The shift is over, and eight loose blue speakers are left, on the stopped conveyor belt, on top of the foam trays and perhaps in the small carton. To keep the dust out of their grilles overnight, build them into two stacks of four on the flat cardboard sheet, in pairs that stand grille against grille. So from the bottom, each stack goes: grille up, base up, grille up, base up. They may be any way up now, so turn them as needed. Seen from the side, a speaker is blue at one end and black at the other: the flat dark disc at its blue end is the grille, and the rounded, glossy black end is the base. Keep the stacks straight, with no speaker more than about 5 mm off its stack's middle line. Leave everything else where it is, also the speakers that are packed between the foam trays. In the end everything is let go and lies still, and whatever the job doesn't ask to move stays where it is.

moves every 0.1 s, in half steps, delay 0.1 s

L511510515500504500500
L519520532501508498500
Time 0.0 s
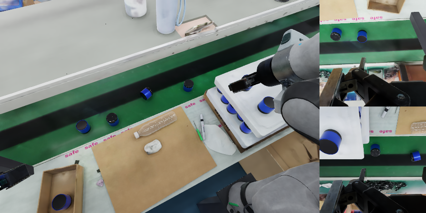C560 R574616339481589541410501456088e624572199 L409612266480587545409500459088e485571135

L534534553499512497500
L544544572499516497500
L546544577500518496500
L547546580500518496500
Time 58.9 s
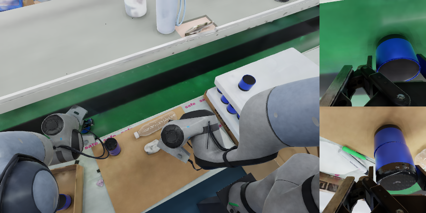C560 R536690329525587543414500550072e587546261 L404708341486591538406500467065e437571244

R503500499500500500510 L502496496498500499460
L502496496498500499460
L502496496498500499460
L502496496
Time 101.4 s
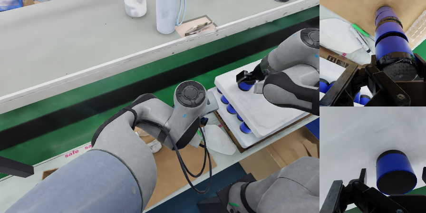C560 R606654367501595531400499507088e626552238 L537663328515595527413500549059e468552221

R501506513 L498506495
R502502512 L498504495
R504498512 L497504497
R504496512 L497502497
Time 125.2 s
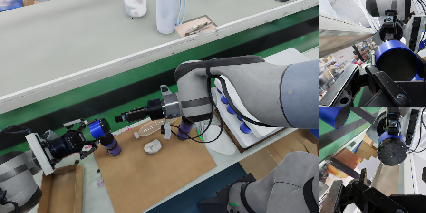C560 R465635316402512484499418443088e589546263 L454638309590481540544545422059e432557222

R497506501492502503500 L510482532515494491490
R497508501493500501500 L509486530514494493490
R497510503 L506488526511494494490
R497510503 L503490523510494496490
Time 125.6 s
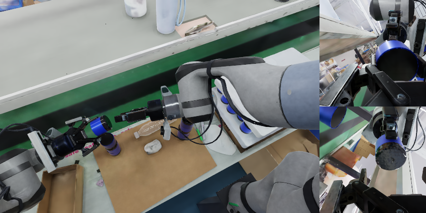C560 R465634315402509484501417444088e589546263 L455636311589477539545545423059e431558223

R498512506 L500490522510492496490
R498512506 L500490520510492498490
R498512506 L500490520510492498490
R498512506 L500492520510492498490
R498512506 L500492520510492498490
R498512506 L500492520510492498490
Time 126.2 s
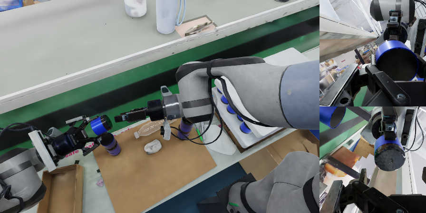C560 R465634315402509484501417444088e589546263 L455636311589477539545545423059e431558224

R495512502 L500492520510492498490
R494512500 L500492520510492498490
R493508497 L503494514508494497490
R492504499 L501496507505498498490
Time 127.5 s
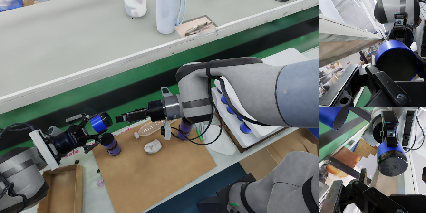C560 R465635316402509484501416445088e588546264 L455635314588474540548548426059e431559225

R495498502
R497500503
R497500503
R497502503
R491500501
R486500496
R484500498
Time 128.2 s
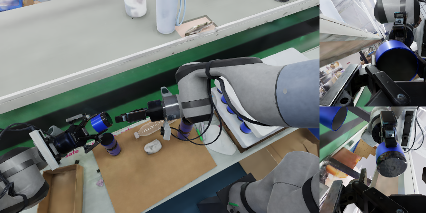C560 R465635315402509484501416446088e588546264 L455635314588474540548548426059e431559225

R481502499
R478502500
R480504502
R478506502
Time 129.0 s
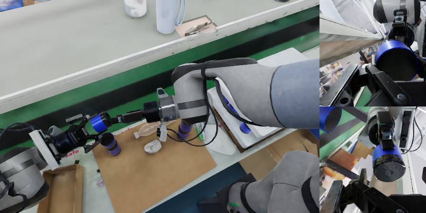C560 R461634314402508483503416446088e586547264 L455635314588474540548548426059e431559225

R476508501
R474508500
R473508502
R475508503
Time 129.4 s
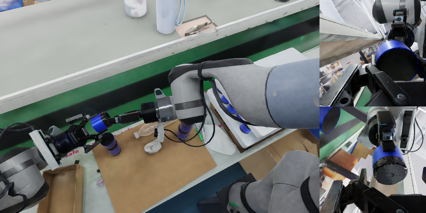C560 R459634313402508483503416446088e585547265 L455635314588474540548548426059e431559225

R475510503
R473510502
R476510501
R474510500
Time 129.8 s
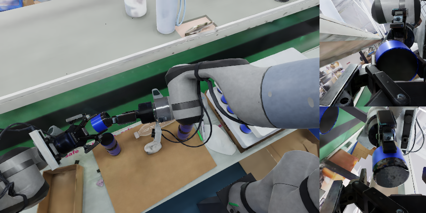C560 R456635313402508483502415447088e584547265 L455635314588474540548548426059e431559225

R473510502
R475510503
R481510503503502497500
R485508505503502497500
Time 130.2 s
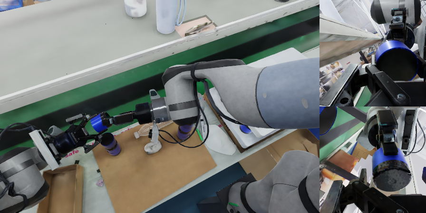C560 R454635312402508483502415447088e582548266 L455635314588474540548548426059e431559225

R490508504503504497500
R490506504505504498500
R490506502505502498500
R490506502505502498500
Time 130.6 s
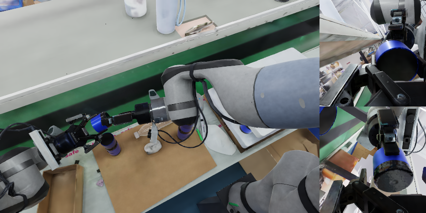C560 R454635313402508483502415447088e582548266 L455635314588474540548548426059e431559225

R492506503506502496500
R492506503506502496500
R493508501505502498500
R491506501
R491506501
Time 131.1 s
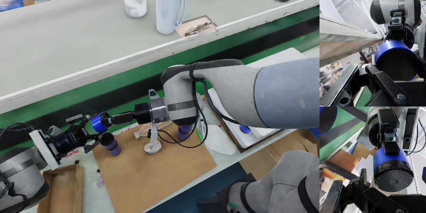C560 R453635313402508483502415447088e581548266 L455635314588474540548548426059e431559225

R493506501
R493506501
R493506501
R493506501
R493506501
R493506501
R494506504
R498504506
R500502506
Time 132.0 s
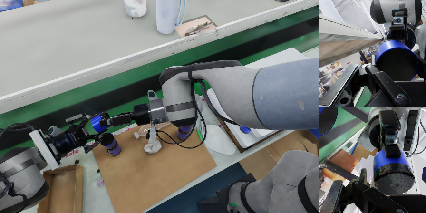C560 R453636312402509484501416446088e581548266 L455635314588474540548548426059e431559225

R501502507
R501500507
R501500507
R501500507
R501500507
R501500507501500498460
R502500505501500498460
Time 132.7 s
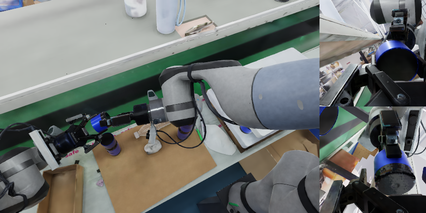C560 R452636312402509484501416445088e581548266 L455635314588474540548548426059e431559225

R500500504500500500460
R501500503500500500460
R502500501500500500460
R502500501500500500460
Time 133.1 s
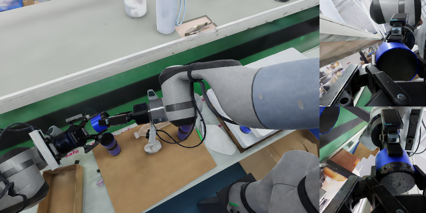C560 R452636313402510484500416445060e581548266 L455635314588474540548548426059e431559225

R502500501500500500460
hold
hold
hold
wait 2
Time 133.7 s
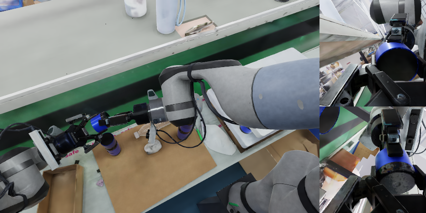C560 R452636313402510484500416445060e581548266 L455635314588474540548548426059e431559225

hold
hold
hold
L500500500500500500529
L500500500500500500529
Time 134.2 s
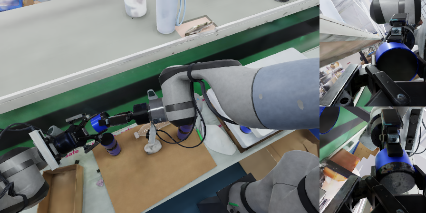C560 R452636313402510484500416445060e581548266 L455635314588474540548548426059e431559225

L500500500500500500529
L500500500500500500522
L500500500500500500508
R500498496
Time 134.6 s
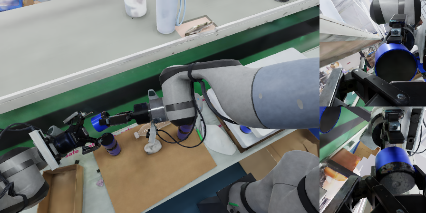C560 R453636313402510485500416445060e581548266 L455635314588474540548548426088e431559225

R500498496
R500498496
R500498496
R499498497
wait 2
R512494503 L483506489501500503500
R524490510 L468510478500498504500
R541484517503496493490 L463510454500500520500
R554480520508494486490 L465508429500500532500
R547474517509494478490 L480498418501502546500
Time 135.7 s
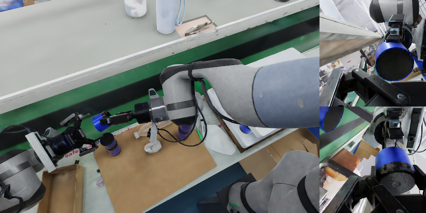C560 R454637314402512484499417444060e582548266 L452637311588476541547549427088e431558223

R535468510511494474490 L498484415501502555500
R516468498512494470490 L516474416501502559500
R504474491514492471490 L522472416501502561500
R494482484515492469490 L517474418501504561500
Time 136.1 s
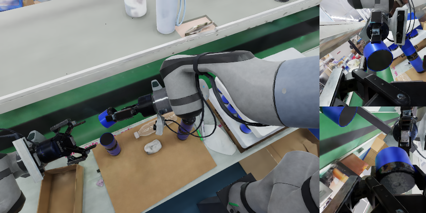C560 R459636317405526482491422438060e586547263 L448636303592497538533559426088e437553214

R487488484515492469490 L506480418500506558500
R488492486513494469490 L493484423500508556500
R489492489515494469490 L482488430499508556500
R491492490515496469490 L469490435497508555500
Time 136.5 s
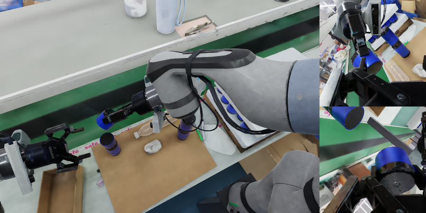C560 R457636315412542480482430430060e587546261 L448633294591523534510567427088e449547199

R493492491517496470490 L463490439497508555500
R493492491517496470490 L455488440497510555500
R493494491516496472490 L452486443497510555500
R492496492516496472490 L451486447497512555500
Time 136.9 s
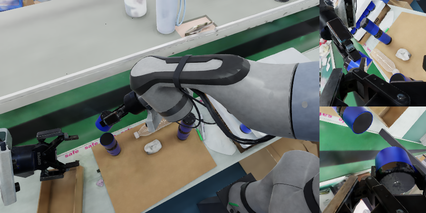C560 R456637314421558482475441423060e587546260 L443632287585546528488567427088e456545190

R492500492518496473490 L449484451497512555500
R490504494518498473490 L450484453498510558500
R487508495518498473490 L450484453498510558500
R483512493519498471490 L450484453498510558500
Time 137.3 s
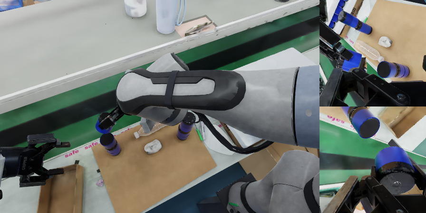C560 R456638312431571485470453417060e586546259 L436631280572566522465561429088e463545183

R480514496519498471490 L451484451500510558500
R477518497520498474490 L451484451500508558500
R477520499520498474490 L452484450500508558500
R476522501520498474490 L452486448501508559500
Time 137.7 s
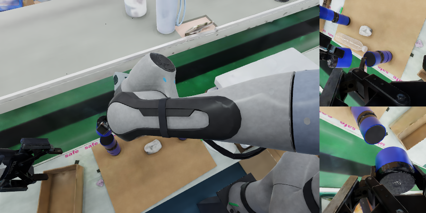C560 R455640310443582491466467412060e584546259 L429629275553583517445549432088e470547176

R476520501520500474490 L453490446501508559500
R474520500520500474490 L451492445502510557500
R475522498518500473490 L449494444502510557500
R478532495518498473490 L448494444502512557500
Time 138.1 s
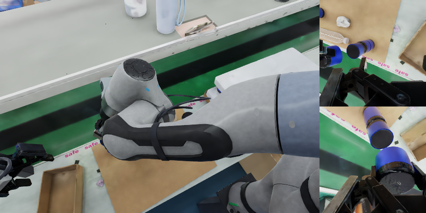C560 R453644309455589501465483408060e581547260 L422627271531594514431532436088e478550170

R480538496518500473490 L447496445502512557500
R483532499513500479490 L461498453503510545500
R484532502508502486490 L469498459503508536500
R489530506504502491490 L471500464503506529500
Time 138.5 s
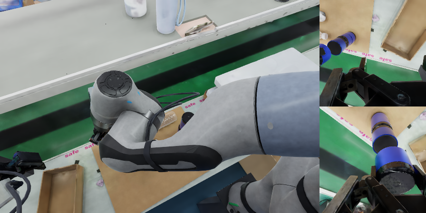C560 R451649308466594508465495406060e576548262 L416626266509599513422516440088e485553164

R492528508503504493490 L472500469502506527500
R493524506503504493490 L473500471501506524500
R493520506504504495490 L477498473502506522500
R491518505504504495490 L478498474502504520500
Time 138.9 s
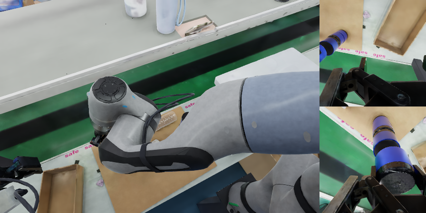C560 R451654308469595508465497406060e573549263 L413626264501599513419509442088e488555162

R490516504503502497490 L478498474502504520500
R490518504505502498490 L479496472502504520500
R489514506 L483496473501504518500
R489508506 L487496475500502515500
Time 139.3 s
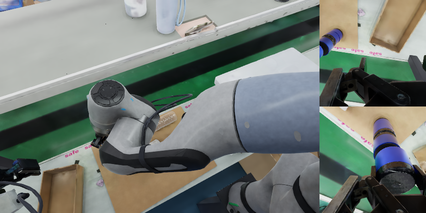C560 R451656308470595509466498406060e572550264 L411626263496599514418505443088e490556161

R491504505 L488496478501502513500
R491500505 L489496480502502512500
R491498505 L489498480502502512500
R491498505 L489498480502502512500
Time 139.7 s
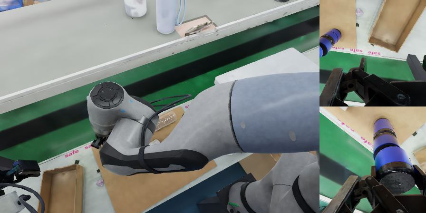C560 R451657308471595509466499406060e571550264 L411626263495599514418504443088e490557160

R492498508 L489496480502502512500
R492498508 L489496480502502512500
R493500506 L489496480502500510500
R493500506 L489496480501500509500
R493500506 L489496480501500509500
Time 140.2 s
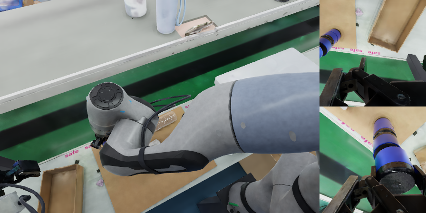C560 R451657308471595510465499406060e571550264 L411626263495599514418503443088e491557160

R493500506 L488496482501502509500
R495500507 L490496483501502509500
R495500507 L490496483501502509500
R495502507 L490496483501502509500
R495502507 L490496483501502509500
R495502507 L490496483501502509500
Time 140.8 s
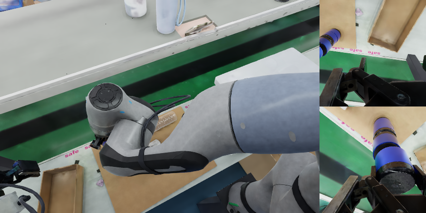C560 R450657308471595510465499406060e571550264 L411626263495599514418503443088e491557160

R497500507 L492496484501500509500
R497500507 L495498487501500507500
R498500506 L498498490
R498500504 L500500496
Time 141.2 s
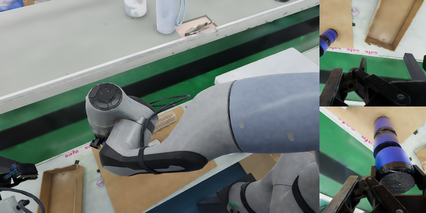C560 R450657308471595511465500406060e571550264 L410626261492599514417501444088e492558159

hold
hold
hold
R497506503
